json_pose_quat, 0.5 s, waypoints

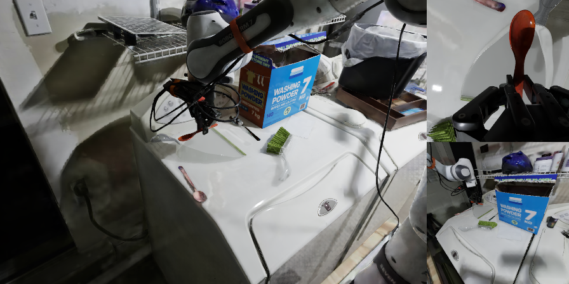R 605 119 88, 2 -1 -100, 98 19 2, 18. Camera 5 511 539, 66 -48 -57, -57 -82 3
{"arm": {"position": [0.605, 0.119, 0.088], "rotation": [0.009, 0.638, 0.770, 0.004], "gripper": 0.018}}

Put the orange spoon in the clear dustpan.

{"arm": {"position": [0.640, 0.087, 0.077], "rotation": [0.000, 0.690, 0.724, -0.001], "gripper": 0.000}}
